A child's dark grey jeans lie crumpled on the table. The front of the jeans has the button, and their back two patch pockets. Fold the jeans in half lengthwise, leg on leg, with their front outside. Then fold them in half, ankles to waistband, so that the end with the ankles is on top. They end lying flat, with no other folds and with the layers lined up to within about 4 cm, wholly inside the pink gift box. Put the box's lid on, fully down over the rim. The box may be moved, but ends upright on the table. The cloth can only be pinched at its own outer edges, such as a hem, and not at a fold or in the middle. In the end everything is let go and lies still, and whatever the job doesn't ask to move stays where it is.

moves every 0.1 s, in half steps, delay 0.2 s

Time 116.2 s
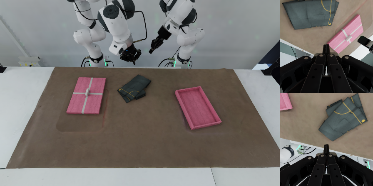C554 R496652414527595517404529493000e411586502 L519647435449584483449454428001e567616563

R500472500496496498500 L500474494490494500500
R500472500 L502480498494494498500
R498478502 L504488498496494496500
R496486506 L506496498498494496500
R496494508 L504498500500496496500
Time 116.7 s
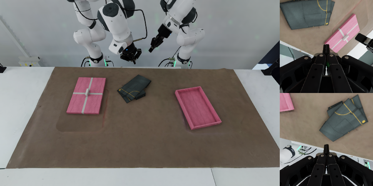C554 R497650413528595516405530493000e411586502 L519644434448583479450450430001e569616564

R498500506
R500504504
R500504502
R500504500
R498504500
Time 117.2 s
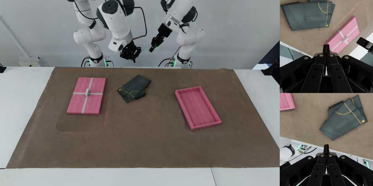C554 R496648414528595516405530491000e411586503 L520644434449583478450451429001e570616564

R498504498
R476518486498494506514
R455534471498488508505
R435548459496482512500
R445544463498486510493
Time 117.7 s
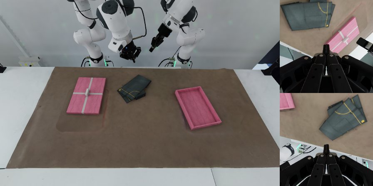C554 R495649414527595516405529490006e411586503 L520643434450583478450451429001e570616564

R443548459498486512505
R439548459498484512505
R429552453498480514500
R443542461498486510500
R441544459498486512505
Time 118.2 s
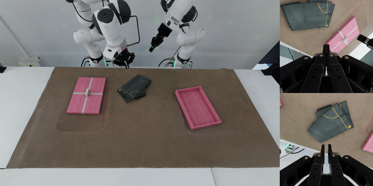C554 R485655408521596517405524481010e411586500 L519643434450583477450451429001e570616564

R437546459498484512505
R429552455498480514500
R445542463500484510500
R443544459500484510505
R439546457500484512505
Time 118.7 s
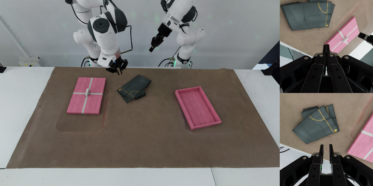C554 R472664401512598517407517469015e411587496 L519643434450583477450451429001e570616564

R429550451498482514500
R445542459498486510500
R443544455498484510505
R441546451498482510505
R433550445498480512500
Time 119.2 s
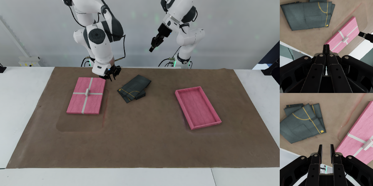C554 R461671395504598519409512459020e412588491 L519643434450583478450451429001e570616564

R447542453498486510500
R445544449500484510505
R441546447500482510505
R437546443500482512500
R449540447498486510500
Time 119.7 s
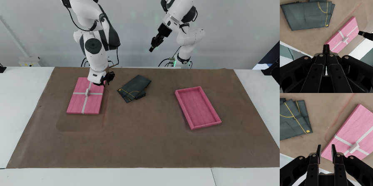C554 R451678390497598519413507451025e412589487 L519643434450583478450451429001e570615564

R455536449498486508505
R461530453498488506505
R465526457500488506500
R467524461500490506500
R473522463498492506500
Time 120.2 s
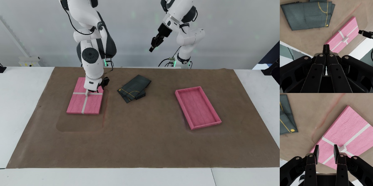C554 R441685384490597520418503442035e412591482 L519643434450583478450451428001e570616564

R477520466498492506500
R481516468498494504500
R483514470498494504500
R483514470498494504500
R481516470498494504500
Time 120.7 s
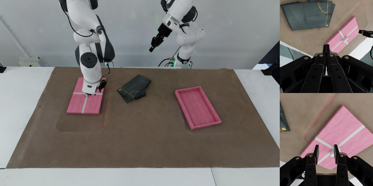C554 R436688381486597520421502439035e413592479 L519643434450583478450451428001e570616564

R485514472
R491512474
R494508476
R496506478
R496506478
